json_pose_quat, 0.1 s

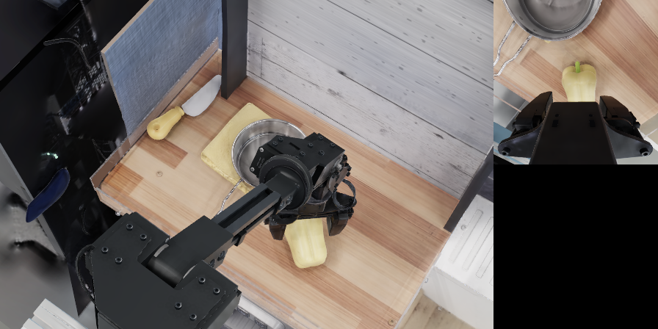R 305 -3 65, -4 2 -100, 65 -76 -4, 51. Camera -4 -140 866, 37 26 -89, 58 -82 0
{"arm": {"position": [0.305, -0.003, 0.065], "rotation": [0.014, -0.937, -0.348, 0.015], "gripper": 0.051}}

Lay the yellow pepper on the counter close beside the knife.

{"arm": {"position": [0.305, -0.005, 0.059], "rotation": [0.004, -0.924, -0.382, 0.006]}}
